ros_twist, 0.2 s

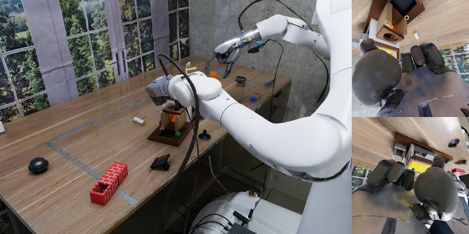R 415 -90 180, 1 30 -95, -99 14 3, 70, tips -79 -120 231, -78 -204 231, -38 -144 129, -10 -143 128, 2 -156 117. L 465 152 138, 12 -44 -89, 99 12 7, 83, tips -78 116 223, -78 216 223, -30 148 125, -9 148 127, 6 160 114. Camera -58 863 550, 51 -71 -48, -81 -58 0

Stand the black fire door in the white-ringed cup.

right_twist: {linear: {x: -0.012, y: -0.078, z: -0.002}, angular: {x: -0.02, y: 0.04, z: -0.22}}
right_gripper: {position: 0.073}
right_thumb: {thumb_x: -0.002, thumb_y: 0.005, thumb_z: 0.000}
right_index: {index_x: 0.000, index_y: 0.000, index_z: 0.000}
right_middle: {middle_x: 0.000, middle_y: 0.000, middle_z: 0.000}
right_ring: {ring_x: 0.000, ring_y: 0.000, ring_z: 0.000}
right_little: {little_x: 0.000, little_y: 0.000, little_z: 0.000}
left_twist: {linear: {x: -0.014, y: 0.028, z: 0.015}, angular: {x: 0.15, y: -0.05, z: -0.14}}
left_gripper: {position: 0.086}
left_thumb: {thumb_x: 0.000, thumb_y: 0.000, thumb_z: 0.000}
left_index: {index_x: 0.000, index_y: 0.000, index_z: 0.000}
left_middle: {middle_x: 0.000, middle_y: 0.000, middle_z: 0.000}
left_ring: {ring_x: 0.000, ring_y: 0.000, ring_z: 0.000}
left_little: {little_x: 0.000, little_y: 0.000, little_z: 0.000}
